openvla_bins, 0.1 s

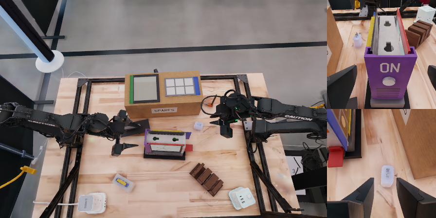R 229 51 949, -66 25 71, 12 -90 43, 24. L -116 114 867, 91 21 37, -5 91 -42, 79. Camera 1034, -1 -41 -91

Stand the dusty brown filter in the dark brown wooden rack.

125 130 125 128 129 127 76 128 128 128 128 128 128 254
